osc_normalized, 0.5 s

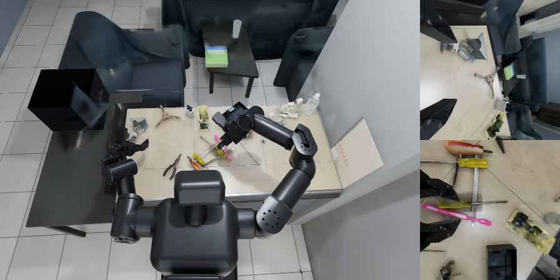R 468 -113 82, 19 18 -97, 70 -72 0, 37. L 484 333 114, 78 -23 -59, -28 -96 0, 103. Camera -140 -28 1260, 47 -1 -88, 2 -100 2

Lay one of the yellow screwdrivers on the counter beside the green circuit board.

[0.013, 0.107, 0.002, -0.003, -0.004, 0.015, 0.26, 0.000, 0.000, 0.000, 0.000, 0.000, 0.000, -1.00]
